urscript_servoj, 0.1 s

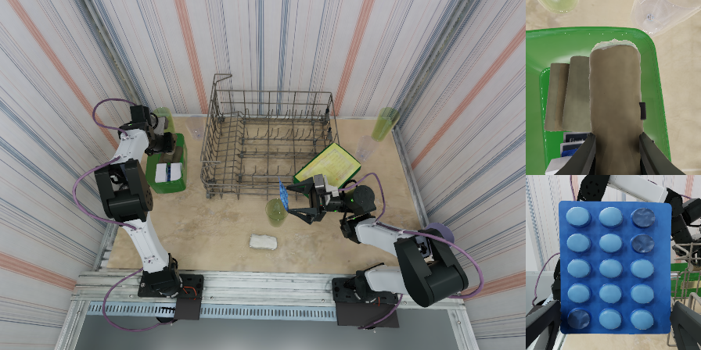R joints 23 75 20 72 -68 18, 196 -59 258, -1 99 11, 100 2 -3, 73. L joints 13 114 91 -40 14 5, 480 384 123, 49 -11 -86, 6 -99 16, 27. Camera -165 10 952, 54 1 -84, 2 -100 0
servoj([0.3933, 1.3124, 0.3569, 1.2549, -1.1885, 0.3088]) # right
rq_move(52) # right
servoj([0.2344, 1.9874, 1.5915, -0.6977, 0.2379, 0.0838]) # left
rq_move(181) # left

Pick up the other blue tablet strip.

servoj([0.3896, 1.3144, 0.3690, 1.2531, -1.1913, 0.3075]) # right
rq_move(66) # right
servoj([0.2229, 2.0354, 1.4931, -0.5535, 0.2326, 0.0781]) # left
rq_move(195) # left
